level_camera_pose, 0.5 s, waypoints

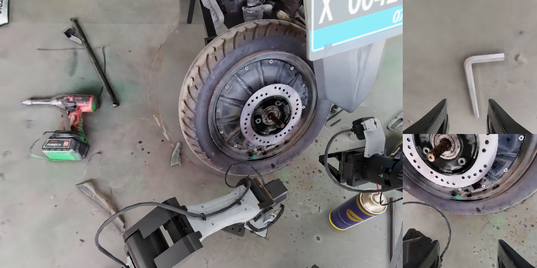R 300 601 271, -46 69 56, 89 33 32, 50. L 75 848 191, -20 98 9, -28 3 -96, 35. Camera 892, 0 87 48, 100 0 0
R575650318454569556589533532050 L519712298480598509472503404035

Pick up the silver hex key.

L509711295525596490469498405035
